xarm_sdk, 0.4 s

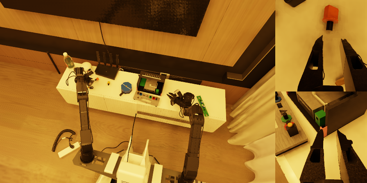R 526 -136 100, 56 76 -32, 80 -60 -1, 15. L 539 523 46, 59 -21 -78, -55 -81 -19, 19. Camera -202 -51 1320, 49 12 -86, 24 -97 1
right.set_servo_cartesian([526.0, -135.6, 99.9, -177.8, -71.5, 51.4])
right.set_gripper_position(125)
left.set_servo_cartesian([539.1, 522.9, 45.5, -166.0, -36.8, -42.5])
left.set_gripper_position(164)

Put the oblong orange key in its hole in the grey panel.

right.set_servo_cartesian([525.9, -135.6, 99.7, -177.7, -71.4, 51.2])
right.set_gripper_position(123)
left.set_servo_cartesian([550.5, 518.9, 29.6, -164.7, -36.4, -43.2])
left.set_gripper_position(171)
